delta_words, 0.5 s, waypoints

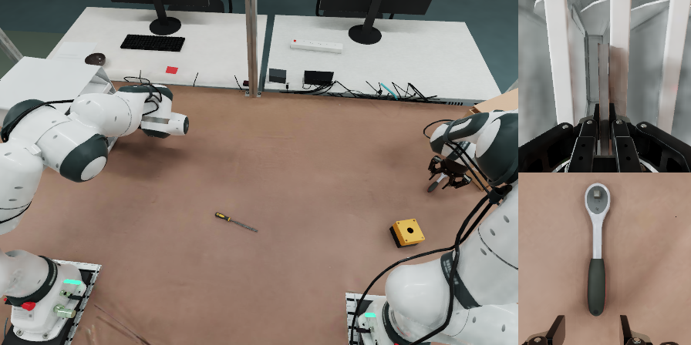R 676 919 541, 0 100 0, 67 0 -75, 50. L -623 834 809, -97 8 23, 8 100 -2, 12. Camera 989, 0 84 54, 100 0 0

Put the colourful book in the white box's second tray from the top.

R left 1 up 3 near 2 tipaway 0 L down 2 near 3 tipleft 1 close 12
